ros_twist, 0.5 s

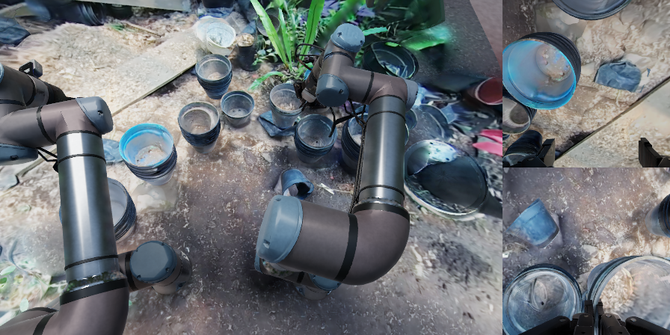R 508 -189 332, 13 17 -98, 53 82 21, 5. L 369 468 443, 48 -1 -88, -1 100 -2, 87. Camera -131 -17 1088, 46 0 -89, 3 -100 2

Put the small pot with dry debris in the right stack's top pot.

right_twist: {linear: {x: -0.092, y: -0.210, z: -0.010}, angular: {x: -0.03, y: -0.04, z: -0.91}}
right_gripper: {position: 0.000}
left_twist: {linear: {x: 0.000, y: 0.000, z: 0.000}, angular: {x: 0.00, y: 0.00, z: 0.00}}
left_gripper: {position: 0.087}
